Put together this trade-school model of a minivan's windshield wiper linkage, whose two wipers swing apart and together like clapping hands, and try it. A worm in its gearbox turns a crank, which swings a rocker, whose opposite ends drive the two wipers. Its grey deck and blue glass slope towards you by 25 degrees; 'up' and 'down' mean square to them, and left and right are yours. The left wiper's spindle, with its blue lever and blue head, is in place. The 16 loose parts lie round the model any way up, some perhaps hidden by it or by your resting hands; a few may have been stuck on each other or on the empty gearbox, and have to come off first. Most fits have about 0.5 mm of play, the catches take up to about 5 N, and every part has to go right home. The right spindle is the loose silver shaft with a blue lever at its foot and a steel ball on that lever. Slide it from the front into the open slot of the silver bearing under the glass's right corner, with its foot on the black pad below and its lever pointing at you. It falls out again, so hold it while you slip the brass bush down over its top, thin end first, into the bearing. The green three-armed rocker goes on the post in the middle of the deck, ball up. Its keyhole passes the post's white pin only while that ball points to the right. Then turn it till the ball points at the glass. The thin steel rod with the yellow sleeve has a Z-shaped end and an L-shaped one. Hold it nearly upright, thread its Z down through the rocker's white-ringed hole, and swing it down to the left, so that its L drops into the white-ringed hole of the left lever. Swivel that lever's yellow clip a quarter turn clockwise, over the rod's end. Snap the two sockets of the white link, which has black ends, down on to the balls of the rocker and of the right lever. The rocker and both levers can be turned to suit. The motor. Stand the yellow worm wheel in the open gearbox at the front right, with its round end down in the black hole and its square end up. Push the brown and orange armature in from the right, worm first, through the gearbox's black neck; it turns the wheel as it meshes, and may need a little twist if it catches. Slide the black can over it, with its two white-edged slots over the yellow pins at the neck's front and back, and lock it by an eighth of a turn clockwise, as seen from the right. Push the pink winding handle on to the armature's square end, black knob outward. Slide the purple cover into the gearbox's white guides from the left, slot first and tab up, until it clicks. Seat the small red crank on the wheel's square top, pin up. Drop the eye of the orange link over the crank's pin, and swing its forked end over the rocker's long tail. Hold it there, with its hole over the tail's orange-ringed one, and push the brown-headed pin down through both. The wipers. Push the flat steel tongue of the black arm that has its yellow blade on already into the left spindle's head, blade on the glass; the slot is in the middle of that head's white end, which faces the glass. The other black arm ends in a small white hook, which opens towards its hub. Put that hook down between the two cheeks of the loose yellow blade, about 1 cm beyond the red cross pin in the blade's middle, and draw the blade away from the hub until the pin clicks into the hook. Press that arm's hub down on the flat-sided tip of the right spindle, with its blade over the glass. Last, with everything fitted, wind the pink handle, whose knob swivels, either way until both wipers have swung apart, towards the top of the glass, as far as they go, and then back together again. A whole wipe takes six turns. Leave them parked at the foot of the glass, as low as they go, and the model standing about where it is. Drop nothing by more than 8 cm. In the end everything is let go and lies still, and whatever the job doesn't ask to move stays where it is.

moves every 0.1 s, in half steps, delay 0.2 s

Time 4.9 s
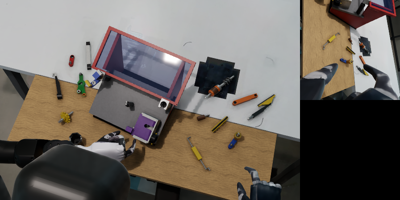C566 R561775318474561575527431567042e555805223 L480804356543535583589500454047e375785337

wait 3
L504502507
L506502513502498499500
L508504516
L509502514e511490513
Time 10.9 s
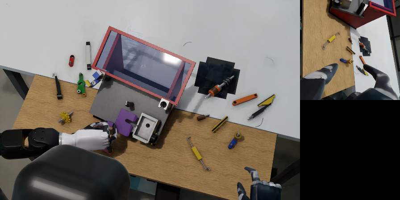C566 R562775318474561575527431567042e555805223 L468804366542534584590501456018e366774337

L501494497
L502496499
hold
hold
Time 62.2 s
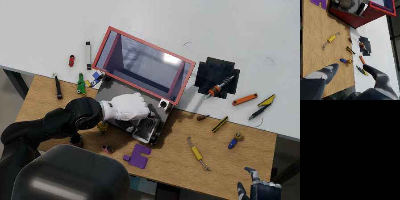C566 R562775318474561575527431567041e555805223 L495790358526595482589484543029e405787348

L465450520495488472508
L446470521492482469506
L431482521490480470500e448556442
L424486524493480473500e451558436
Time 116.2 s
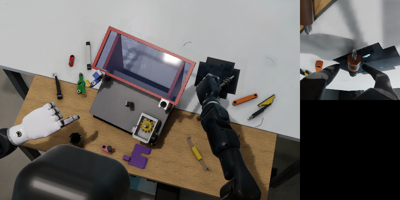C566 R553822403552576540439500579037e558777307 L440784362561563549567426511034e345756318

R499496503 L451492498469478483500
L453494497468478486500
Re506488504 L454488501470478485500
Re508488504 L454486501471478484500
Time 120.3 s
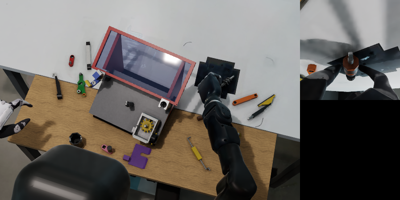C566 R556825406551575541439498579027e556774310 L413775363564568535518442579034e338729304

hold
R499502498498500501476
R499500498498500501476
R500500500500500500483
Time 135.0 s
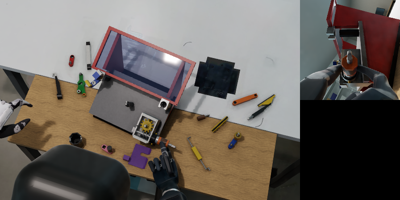C566 R508810353472465589515590540022e535817249 L413775363564568535518442579035e338729304

R477500506523494488490
R480498505526492483490
R500500500500500500490
R500500500500500500490
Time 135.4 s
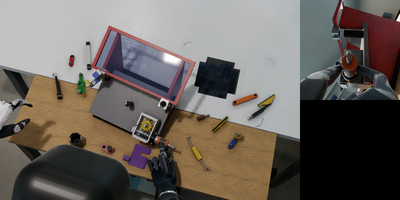C566 R507810353473457586519585549022e532818247 L413775363564568535518442579035e338729304

R485510505507498496490
R492510503
R498508501
R498508501
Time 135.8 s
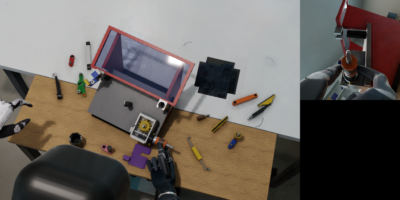C566 R507809353472455585520583551022e532818247 L413775363564568535518442579035e338729304

R498508501
R498510501
R499512498498502501490
R499514498
R501514497499504503490
R501514497
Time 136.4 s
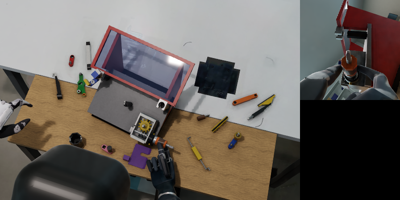C566 R507809353473454584520583552022e532818246 L413775363564568535518442579035e338729304

R501518496499504503490
R501518497
R499518498
R499518498
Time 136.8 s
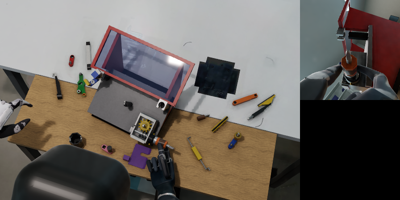C566 R507809352474452584521582553022e531818245 L413775363564568535518442579035e338729304

R500518500
R500518500
R499518498
R500518500
R500518500
R500518500
R500516500
R500518500
R500518500
R500516500
R502516499485500505490
R502516499476500510490
R502514499474500511490
R504514501475500508490
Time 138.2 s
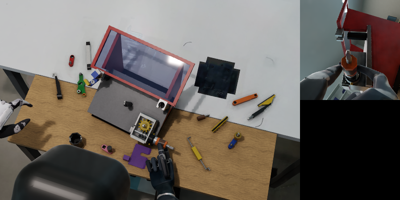C566 R507809352476455586518585550022e530818246 L413775363564568535518442579035e338729304

R504514501475500508490
R504514501473502509490
R505514502483502506490
R503514503492500501490
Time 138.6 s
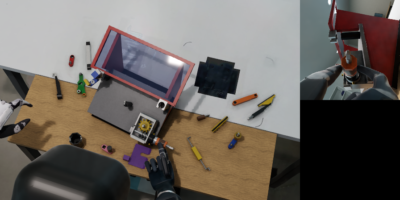C566 R507809352479468592510593534022e530818249 L413775363564568535518442579035e338729304

R504516501494502500490
R506516500494502500490
R504518501
R504518501
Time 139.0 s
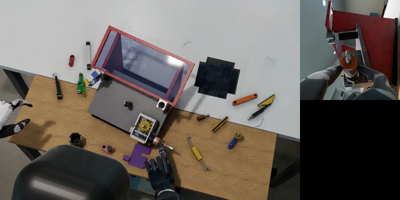C566 R507809352480469593509594533022e530818250 L413775363564568535518442579035e338729304

R504516501
R504516501
R504516501
R504516501
R504516501
R504516501
R504516501
R506518500
R506520500
R506520500
R506520500
R504520501
R504520501
R506520500
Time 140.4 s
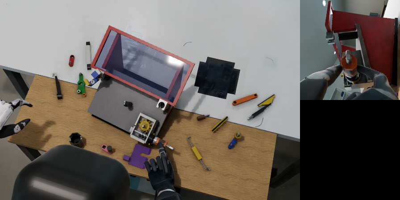C566 R507809352480469593509594533022e530818250 L413775363565568535518442579035e338729304

R506518500
R504518501
R504520501
R506518500
R504518501
R504520501
R506518500
R504518501
R504520501
R506518500
R503516501
R503516501
R501516502
R499514503
R498516501
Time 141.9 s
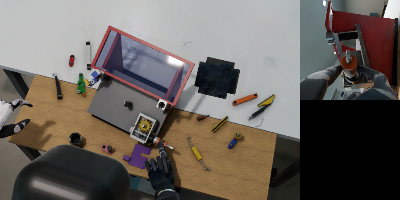C566 R507809352480469593509594533022e530818250 L413775363565568535518442579035e338729304

R501516502
R500516500
R500516500
R498516501
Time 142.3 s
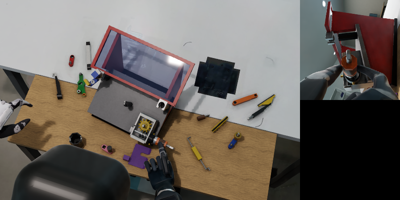C566 R507809352480470593509594533022e529818250 L413775363565568535518442579035e338729304

R500516500
R500516500
R500516500
R500516500
R500516500
R500516500
R498516501
R498516501
R498516501
R496516501
R496516501
R494516502
R494516502
R494516502
R494516500
R497504499
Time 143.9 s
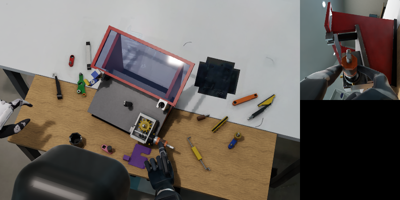C566 R507810353481470594509594532022e529819250 L413775363564568535518442579036e338729304

R498504501
R498504501
R497504499
R497504499
R497504499
R497504499
R498504501
R498504501
R497504499
R497506497497502499490
R496506495496506501490
R493504498496504501490
R494504500
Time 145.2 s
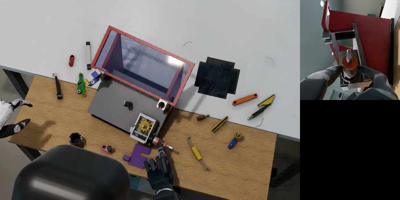C566 R506810353481472594510595531022e528819251 L413775363564568535518442579036e338729304

R492504501
R490504501
R489506504
R489506504
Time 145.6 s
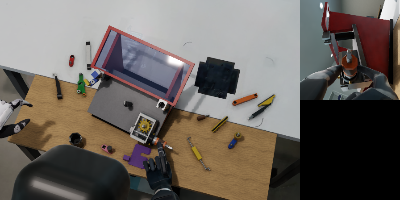C566 R506810353483472595510595530022e526819251 L413775363564568535518442579036e338729304

R487506505
R485506505
R483504506
R482504504
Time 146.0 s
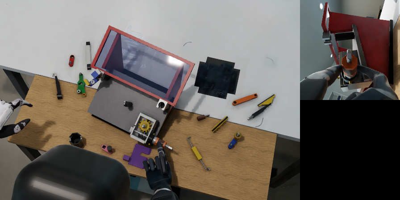C566 R506810353484472595511595530022e526819251 L413775363564568535518442579036e338729304

R482504504
R483504506
R483504506
R482504504
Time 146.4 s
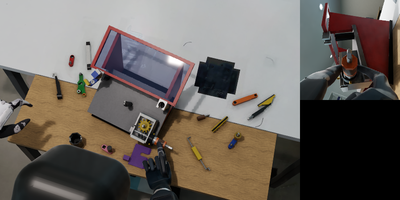C566 R506810353485473595511595529022e525819251 L413775363564568535518442579036e338729304

R482506504
R482504504
R482504504
R482504504
R482506504
R482506504
R482504504
R482504504
R482504504
R486504503
R489504499
R489502498497496503490
R487502498493496504490
R487502498491496505490
R487504498489496506490
R487504500489496506490
R488504502492496507490
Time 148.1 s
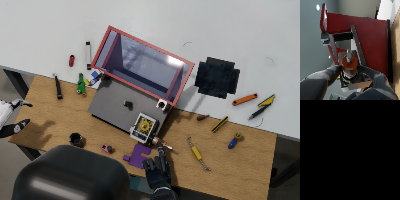C566 R506810353485476596509596525022e526819252 L413775363565568535518442579036e338729304

R488502502490496508490
R490502501489496506490e666446585
R492498503492490496490e637452574
R497494503496486489490
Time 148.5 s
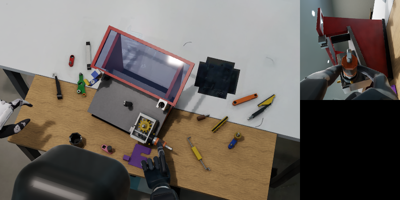C566 R506810353490480597501598520022e531817256 L413775363565568535518442579036e338729304

R491498503498494494490
R489504499
R489504499
R489504499
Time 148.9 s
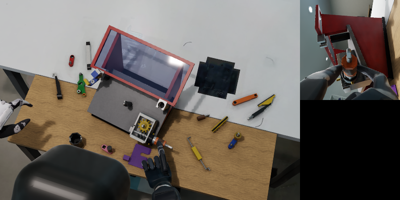C566 R506810353485482597504598519022e546812264 L413775363565568535518442579036e338729304

R489504499
R489504499
R489504499
R489504499
R489504499
R489504499
R489504499
R489504499
R489504499
R489504499
R489504499
R493504498498498501490
R497506497499502503490
R497504497e484508491
R493500498e493504498
R493502498
R493504498
R493504498
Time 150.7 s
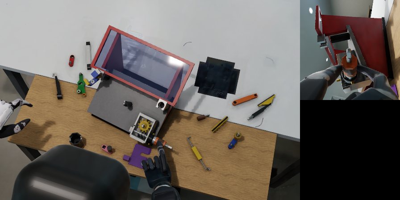C566 R506810353487481597503598519022e545813263 L413775363565568535518442579036e338729304

R492506501
R494506500e471512484
R494506502e468514481
R494508500e480508490
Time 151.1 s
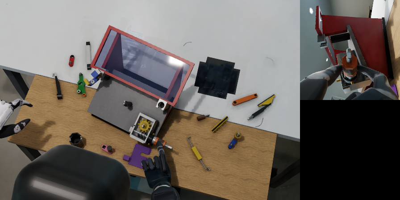C566 R506810353487481597503598519022e544813263 L413775363565568535518442579036e338729304

R494504502e496502501
R494504502e507496508
R494502502e512494511
R494502500e506496504
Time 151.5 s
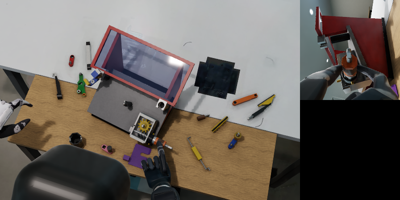C566 R506810353488481597503598519022e543814262 L413775363565568535518442579036e338729304

R493502498
R493504498
R492506501
R492506501
R494506500e492504496
R494506500
R492504501
R494506500e492504496
R494506500e492504496
R492506501
R492506501
R494504500e492504496
R494504500e492504496
R494506500e492504496
R494506500e492504496
R492506501
R493506498
R497504497
R499504496
R500504494e490506484
R499504496e489506485
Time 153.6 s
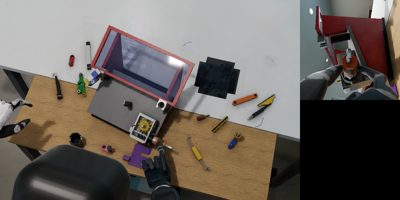C566 R506810353487481597503598519022e544813263 L413775363565568535518442579036e338729304

Re487506487
R499502496e490506489
Re490506489
Re490506491
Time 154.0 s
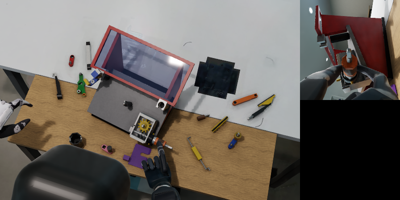C566 R506810353486482597503598519022e544813263 L413775363565568535518442579036e338729304

Re490506491
Re490506491
hold
R499498496499502498490
R499496496499504498490
R499500496502504499490
hold
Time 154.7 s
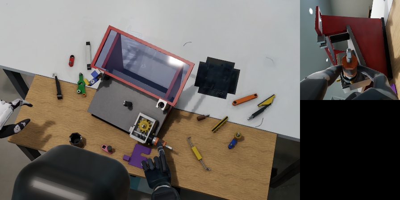C566 R506810353487481597503598519022e544813262 L413775363565568535518442579036e338729304

hold
hold
hold
R499500498507502496490
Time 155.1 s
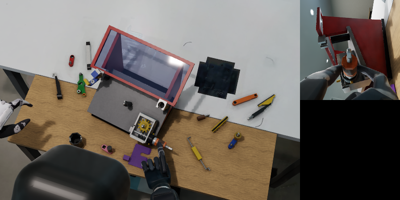C566 R506810352488481597504598520022e543814261 L413775363565568535518442579036e338729304

R499498498512502492490
R500500500514502491490e467516465
R500500500516502490490e459518459
R499504496514504493490
R499502498514502493490
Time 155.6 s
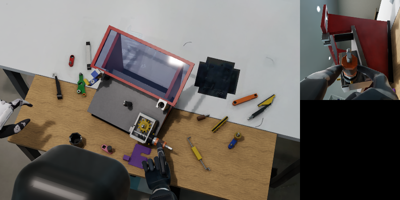C566 R506810352487472595511595529022e540815257 L413775363565568535518442579036e338729304

R502500499509502495490e476508479
Re478506484
hold
hold
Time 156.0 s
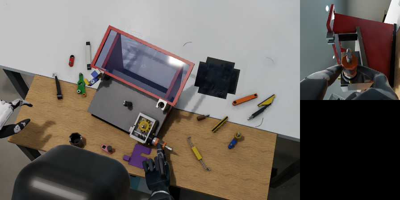C566 R506810352487467594515593535022e537817253 L413775363565568535518442579036e338729304

hold
hold
R499498503503498501490
R498496505
R498498505e484504495
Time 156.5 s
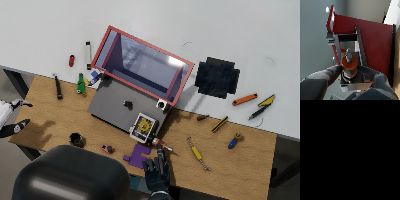C566 R506810352488467593515593535022e535817253 L413775363565568535518442579036e338729304

R499498504e484504495
hold
hold
hold
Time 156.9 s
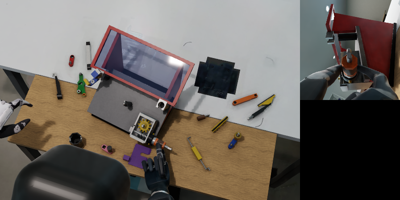C566 R505810352487467593514593535022e533818252 L413775363565568535518442579036e338729304

R501496502
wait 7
R501498502
R501500504
Re464508487
R499500503e457508485
R494502500
R496502499
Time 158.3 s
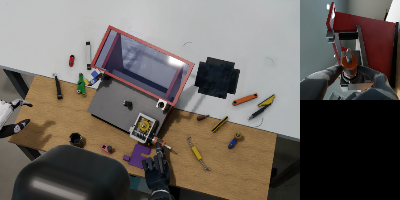C566 R505810353485466593514592536022e531818251 L413775363565568535518442579036e338729304

R498500501
Re484502495
Re484502495
hold
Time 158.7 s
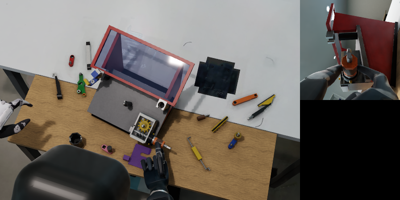C566 R505810353486466593514592536022e527819250 L413775363565568535518442579036e338729304

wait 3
R498500501
R496500501
R494500502
R494498502
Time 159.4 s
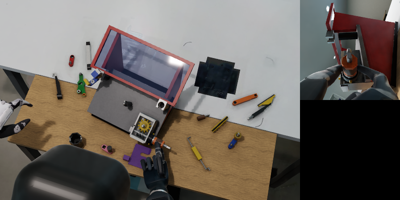C566 R504810353487466593514593535022e525819250 L413775363565568535518442579036e338729304

R494500502
R494498502
R496498501e487502498
R496498501e487502498
